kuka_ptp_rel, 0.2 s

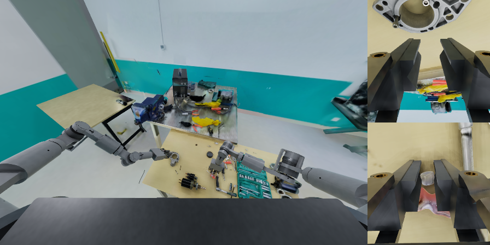R joints 126 -77 -136 -67 36 80 75, 440 -245 17, 5 -2 -100, -39 -92 0, 12. L joints 30 62 35 -89 22 38 60, 563 137 123, 48 -48 -74, 71 70 0, 20. Torso joints 88. Base. Camera 105 1 959, 71 1 -71, 0 -100 -1

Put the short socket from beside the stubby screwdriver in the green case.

R: GRIP(0.0)
L: GRIP(21.9)
